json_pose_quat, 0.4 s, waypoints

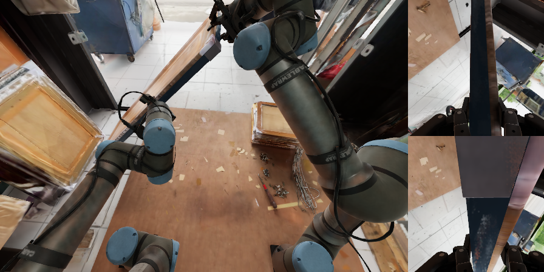R 590 48 729, 55 58 -60, 3 71 70, 41. L 449 259 523, 86 33 -38, 3 71 70, 42. Camera -60 40 954, 63 4 -77, 7 -100 0
{"right": {"position": [0.590, 0.048, 0.729], "rotation": [0.263, 0.123, 0.886, 0.361], "gripper": 0.041}, "left": {"position": [0.449, 0.259, 0.523], "rotation": [0.454, 0.201, 0.807, 0.320], "gripper": 0.042}}

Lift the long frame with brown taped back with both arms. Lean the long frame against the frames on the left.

{"right": {"position": [0.592, 0.060, 0.739], "rotation": [0.273, 0.120, 0.887, 0.353], "gripper": 0.001}, "left": {"position": [0.446, 0.267, 0.532], "rotation": [0.453, 0.190, 0.810, 0.321], "gripper": 0.002}}
